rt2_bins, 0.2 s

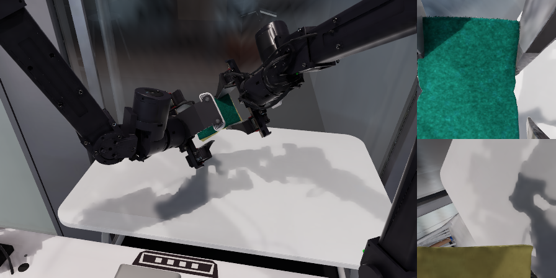R 354 -41 167, 36 62 -70, -49 -52 -70, 62. L 341 9 139, 87 -40 -29, -48 -53 -70, 87. Camera -233 -99 492, 82 13 -56, 16 -99 1

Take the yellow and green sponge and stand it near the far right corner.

0 135 108 135 120 126 129 196 113 134 134 128 128 128 0
